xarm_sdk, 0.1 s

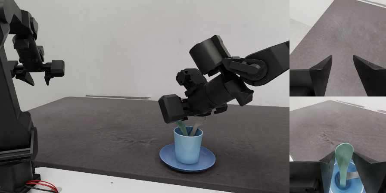R 199 -36 126, 63 55 -55, 66 -75 0, 32. L 294 466 183, 59 27 -76, 43 -90 0, 44. Camera -333 -52 289, 96 20 -21, 20 -98 0
right.set_servo_cartesian([199.3, -36.2, 125.6, -179.6, -56.6, 40.9])
right.set_gripper_position(312)
left.set_servo_cartesian([293.9, 465.9, 183.3, 179.8, -40.4, 25.3])
left.set_gripper_position(436)

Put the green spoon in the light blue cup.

right.set_servo_cartesian([198.2, -37.3, 121.5, -179.7, -57.4, 41.0])
right.set_gripper_position(494)
left.set_servo_cartesian([294.0, 466.0, 183.3, 179.8, -40.4, 25.3])
left.set_gripper_position(438)
